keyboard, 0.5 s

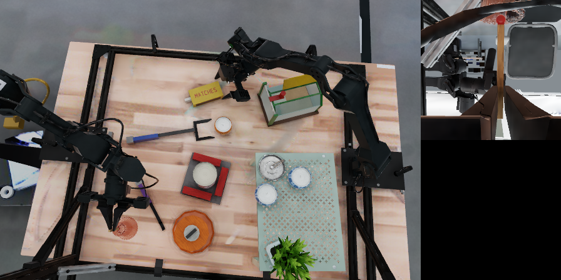R 44 975 444, -59 78 -18, 31 2 -95, 76. L -261 844 -26, -10 29 -95, 99 0 -11, 5. Camera 1005, 1 97 25, 100 -1 0

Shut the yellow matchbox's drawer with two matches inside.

R> d6 r9 w1 L> f5 x5
